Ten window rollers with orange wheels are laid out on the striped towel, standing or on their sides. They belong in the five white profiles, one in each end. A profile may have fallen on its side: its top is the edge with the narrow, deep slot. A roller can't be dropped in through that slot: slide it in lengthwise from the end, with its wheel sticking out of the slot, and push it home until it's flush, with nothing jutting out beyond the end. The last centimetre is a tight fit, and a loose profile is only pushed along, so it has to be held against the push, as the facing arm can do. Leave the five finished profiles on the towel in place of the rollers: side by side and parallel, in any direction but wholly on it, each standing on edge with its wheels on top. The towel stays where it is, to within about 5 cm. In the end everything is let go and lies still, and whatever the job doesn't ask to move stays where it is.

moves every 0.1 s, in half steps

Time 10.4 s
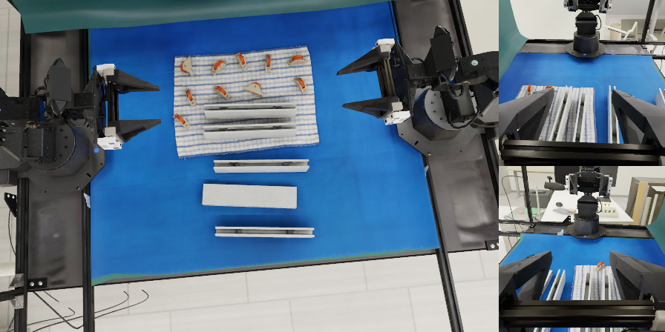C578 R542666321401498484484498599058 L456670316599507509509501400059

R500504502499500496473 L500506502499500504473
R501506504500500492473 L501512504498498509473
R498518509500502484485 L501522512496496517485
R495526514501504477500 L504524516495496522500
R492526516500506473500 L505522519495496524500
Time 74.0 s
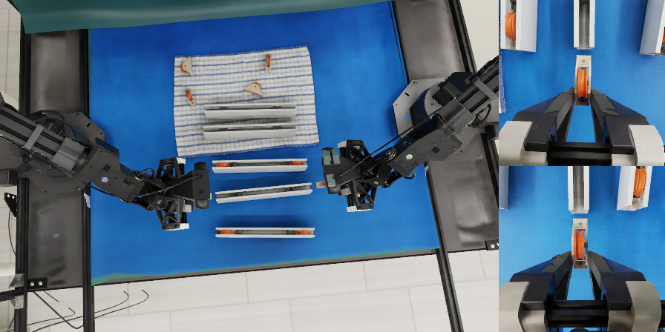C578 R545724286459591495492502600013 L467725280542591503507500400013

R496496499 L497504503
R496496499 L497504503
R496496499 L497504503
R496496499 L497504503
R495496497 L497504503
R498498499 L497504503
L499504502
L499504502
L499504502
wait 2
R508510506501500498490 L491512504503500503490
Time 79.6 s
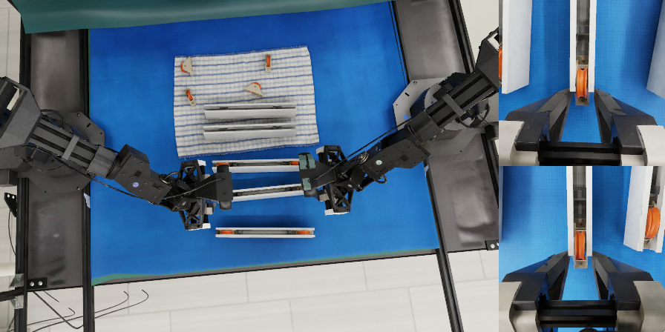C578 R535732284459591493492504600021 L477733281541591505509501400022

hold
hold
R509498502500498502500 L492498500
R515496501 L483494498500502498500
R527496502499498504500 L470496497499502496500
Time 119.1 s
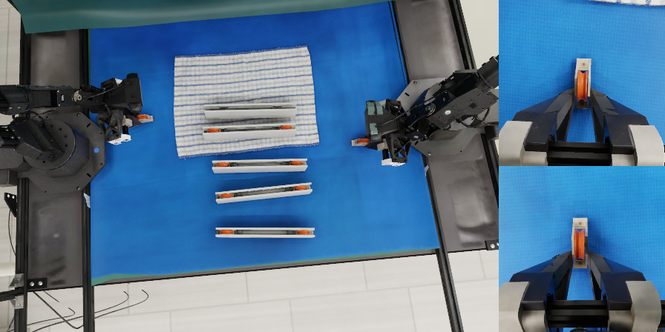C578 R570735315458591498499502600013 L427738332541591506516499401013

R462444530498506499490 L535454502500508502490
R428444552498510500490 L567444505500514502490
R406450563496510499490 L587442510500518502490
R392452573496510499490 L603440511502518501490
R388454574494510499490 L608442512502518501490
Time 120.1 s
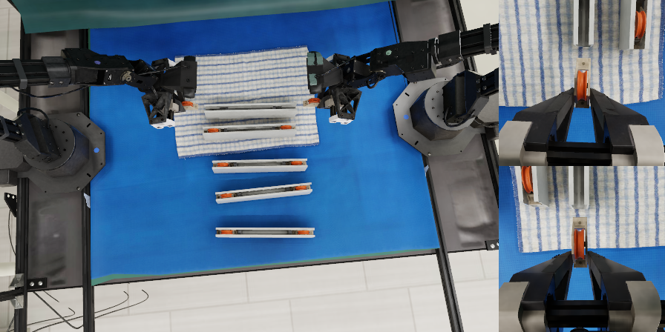C578 R538722335460591498500502600013 L458723335539592499501499400013

R489496498499500504490 L507496504
R495494497 L505494503
R496494501 L503492503
R496492499 L502492501
R496492499 L502492501
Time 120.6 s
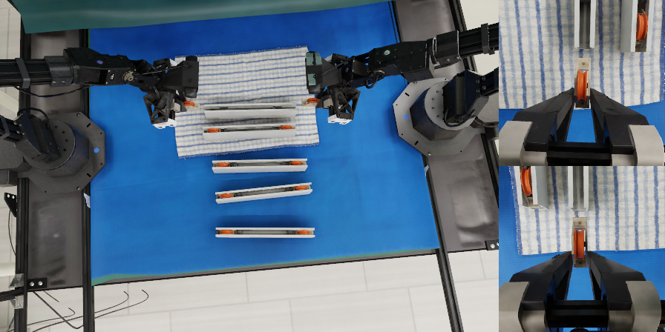C578 R538722335459591498499502600013 L459723336539592499501499400013

R496492501 L502492501
R498494499 L502492501
R498494500 L502492501
R498494500 L500494502
R498494500 L500494502
R498494500 L500494502
R498494500 L500494502
R498494500 L500494502
R498494500 L500494502
R498494500 L500494502
R500494500 L500494502
R500496500 L500494502
R500496500 L500494502
R498496500 L500496502
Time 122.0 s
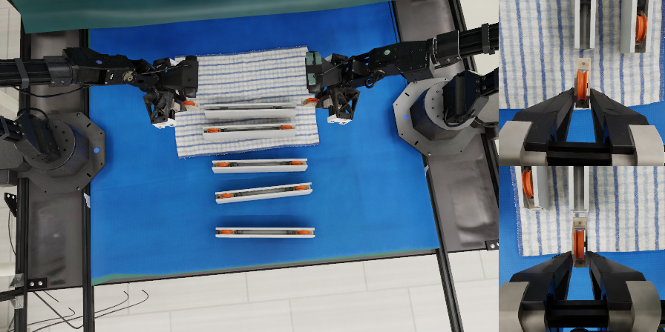C578 R537722335459591497499503600013 L459723336540592499501499400013

R498496500
hold
R500496500
R500496500
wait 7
R508512500499502496490 L493512496
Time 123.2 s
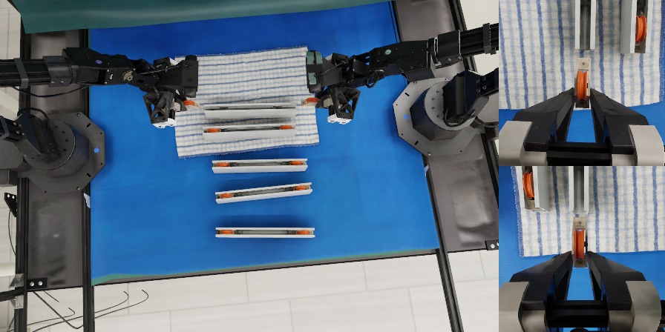C578 R537721335458591497500503600013 L459723336540592500500499400013

R516524498 L486524491499500504490
R516534498 L486534491
R512542497 L490542492499500504490
R505544497 L496544493
R503544495499500494490 L500542492500500502490
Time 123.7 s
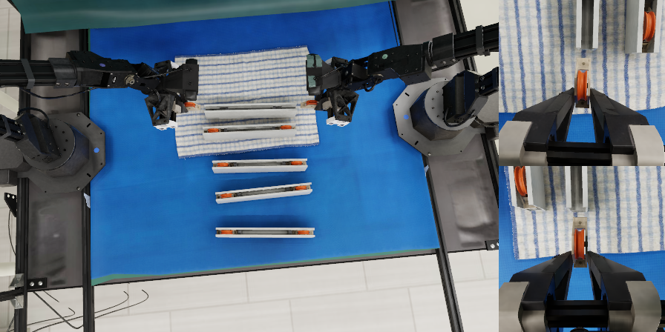C578 R537726335458591498501503600013 L459727336540591501501501400013

R493532496497498497490 L508530492
R483518496498498500490 L518520496500502500490
R485512499 L514514497
R488508501 L512510497
R492506500 L505510495
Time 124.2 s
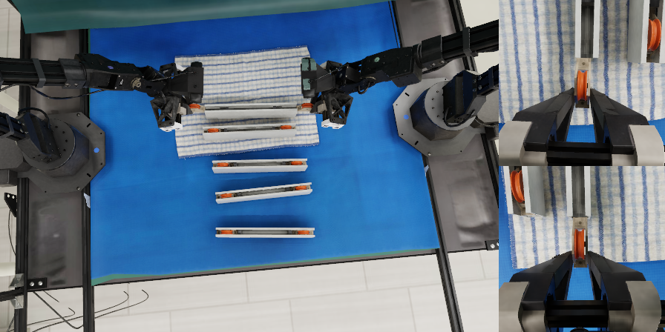C578 R535729335457590497501504600013 L462730336541591501501501400013

R496504501 L504506493
R496502501 L503506493
R498504500 L503506493
L501506496
R500504500 L501506496
L501506496
R500504500 L501506496
L501506496
R500504500 L503504495
L501502496
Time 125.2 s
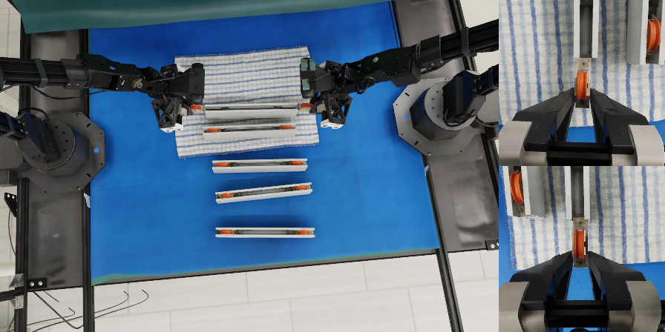C578 R535729335457590497501504600013 L462730336541591501500501400013

hold
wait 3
R498502500 L502502500
R496502499 L506504499
R492504500502498500490 L510506498
R487504499 L516506500
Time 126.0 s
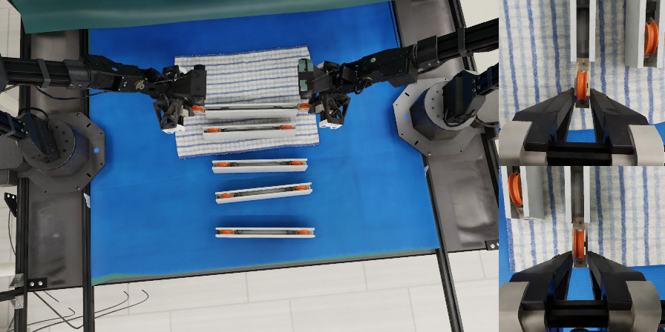C578 R534730335458591497500504600013 L463731336541591501499501400013

R483504498 L521506501
R477504497 L523506501500498500490
R475502498 L522504499
R472502496 L522502499
R479502497500500498490 L516502500
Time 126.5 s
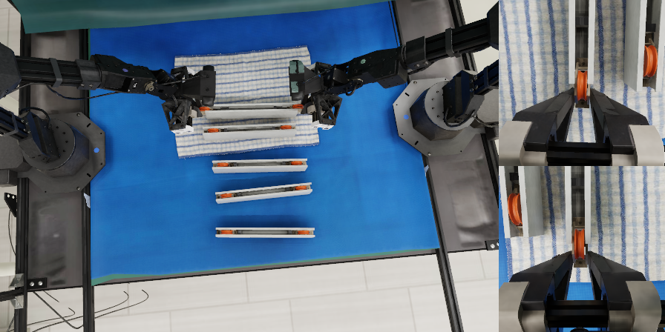C578 R529731335458591497499503600013 L468732335541591501500501400013

R485500497 L512502499
R491500498 L506500501
R493498497500502502490 L504500501
R496498499
hold
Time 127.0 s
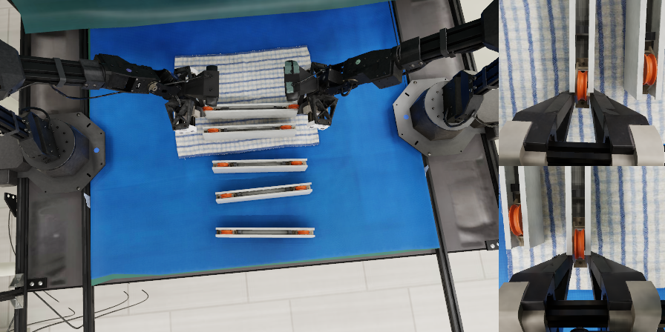C578 R527731335458591497499503600013 L469732336541591501500501400013

hold
hold
R501500498498500500514 L500500502500498500514
R501500498498500500508 L500500502500498500509
R500500500500500500505 L500500500500500500506
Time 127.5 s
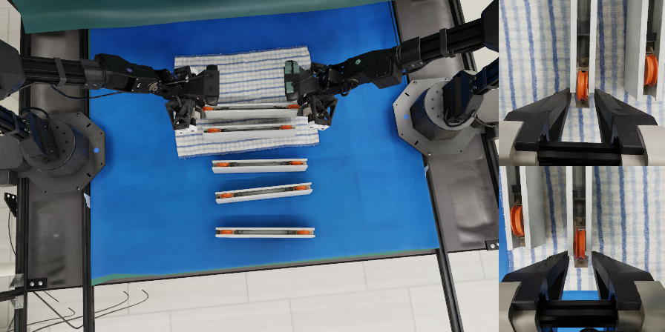C578 R527731335458591497499503600021 L469732336541591501501501400022

hold
hold
hold
R509500502 L492500500
R515500505500504500500 L484498502500498500500
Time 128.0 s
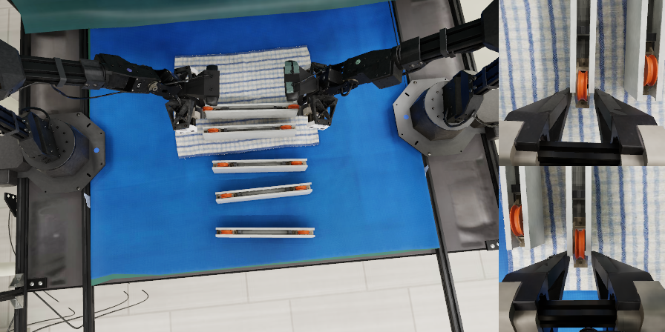C578 R527731335458591497499503600021 L469732336541591501501501400022

R524498505499504504500 L473498500500498498500
R530498503499502506500 L465498500499498494500
R532498505499500506500 L459500501498496492500
R534500504499502506500 L458502504498494492500
R528508506501502504484 L466510502497494497484
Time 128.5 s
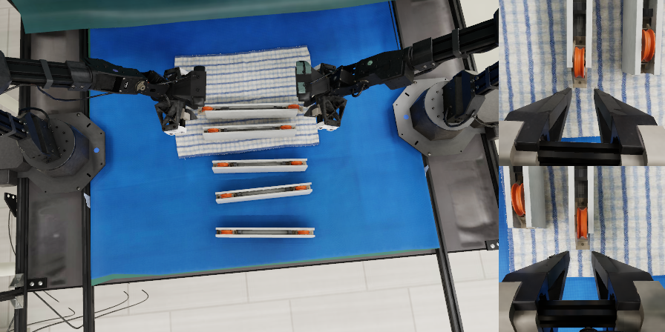C578 R532731334455589497500503600017 L464732335544590500500500400017

R522516507500502500484 L474520502496496501484
R507510503500500500494 L492514502498498500494
R494504501500500502500 L505508503500498500500
R488506501 L513506503
R484504500 L519504502
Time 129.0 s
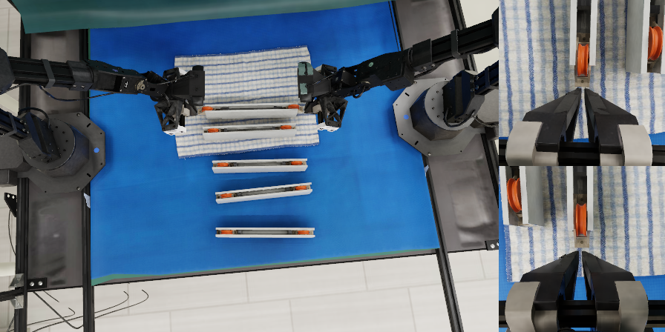C578 R532733335454589497500503600002 L464734335545589500502499400002

R478500501 L522502499
R475500500 L524502498
R475500498 L524502498
R475498498 L524502498
R477498497 L522500499
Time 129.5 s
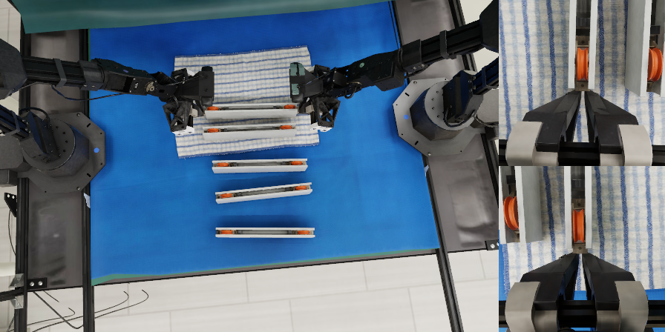C578 R528734335455589497500503600002 L469735335544590500502499400002

R473494498 L529496499
R479494497 L520496499
R483492498 L516494500
R490488500 L509490502
R497486503501502506500 L501488504
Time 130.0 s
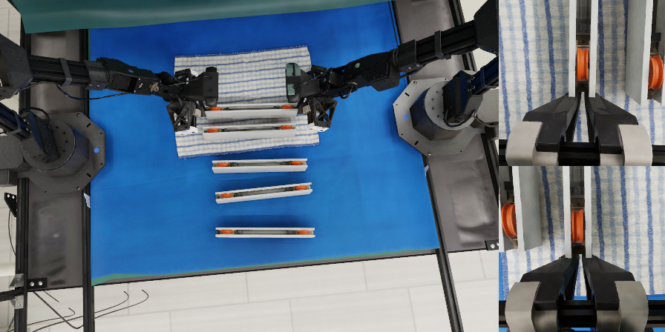C578 R527734335456590497500503600002 L470735335543590500501499400002

R507486504 L490488502501498494500
R519486504 L478488503501498496500
R531490503 L466490504
R538496503 L458496504502496500500
R518498500 L478500503500498500500
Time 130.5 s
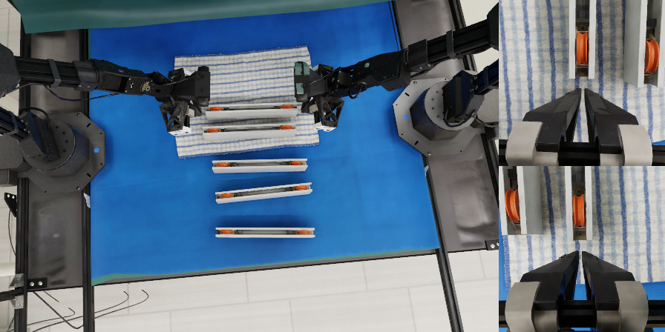C578 R530732335453588498500503600002 L466734335545589500501499400002

R495500497500498500500 L502502501
R493500497 L507502503
R494500499 L504502501
hold
hold
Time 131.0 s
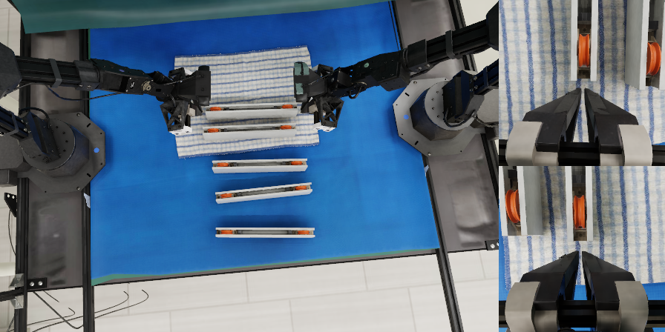C578 R530733335454589498500503600002 L467734335545589500501499400002

hold
hold
R498480500 L500482500501502498500
R498460500499500502500 L500464500
R498430500 L504442491
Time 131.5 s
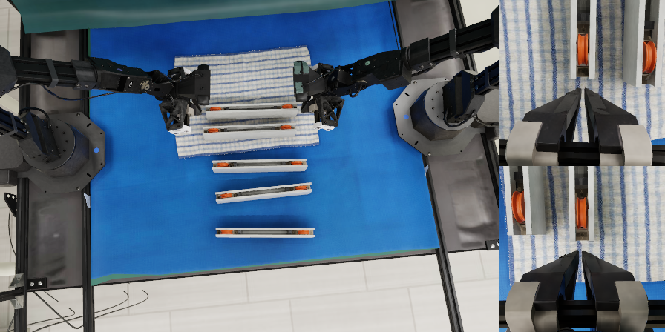C578 R530729334454589497499503600002 L467731335545589500502499400002

R498408500 L508430482
R494410485 L515440449501504498540
R492418467 L521454423502504500540
R485458428501498498540 L529476397502506501528
R480490398503498493540 L532494382503506503509
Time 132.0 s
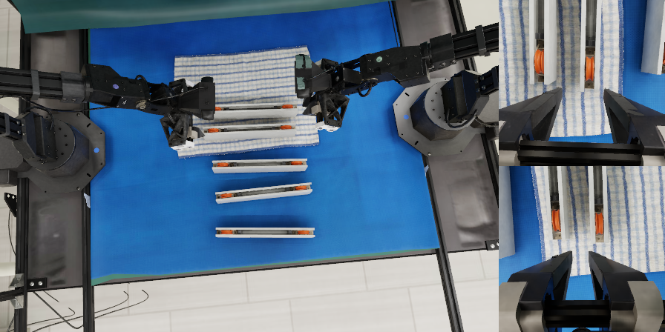C578 R528715327455589497502504600025 L471722320544590500503498400043

R477512378504496493528 L533498377505506503500
R476520370504494493509 L533498377505506503500
R475522387503494497500 L535494377505508503500
R480524406503496497500 L537494378505508503500
R483520444 L537494378504506501500
